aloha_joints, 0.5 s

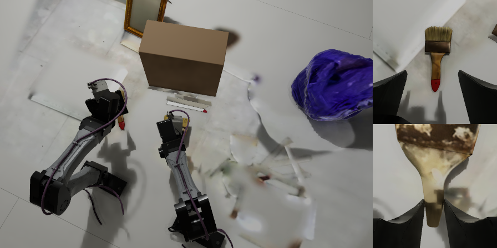R joints 45 97 66 -39 5 20, 245 16 82, 31 19 -93, 42 -90 -4, 31. L joints 5 63 41 -26 -30 -29, 274 323 142, 54 55 -64, 72 -70 0, 86. Camera 66 -144 1178, 26 14 -95, 46 -89 0
[0.079, 1.095, 0.720, -0.455, -0.531, -0.510, 0.99, 0.792, 1.687, 1.157, -0.682, 0.090, 0.349, 0.36]

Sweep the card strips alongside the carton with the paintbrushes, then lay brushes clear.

[0.079, 1.095, 0.720, -0.455, -0.531, -0.510, 1.00, 0.827, 1.613, 1.044, -0.593, 0.169, 0.383, 0.00]
